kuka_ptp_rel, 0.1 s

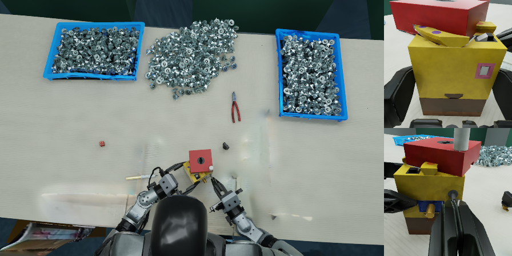R joints -8 -53 57 -7 24 -39 -17, 219 -77 75, 80 59 -6, 60 -80 1, 0. L joints -4 28 -26 -9 -16 -9 -25, 239 1 63, 58 -81 -8, -81 -59 0, 72. Camera 42 -8 1158, 31 1 -95, 7 -100 1

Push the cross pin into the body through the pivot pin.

R: PTP_REL {A1 -0.32, A2 0.11, A3 -0.02, A4 -0.12, A5 0.20, A6 0.46, A7 0.03}
L: GRIP(31.4)
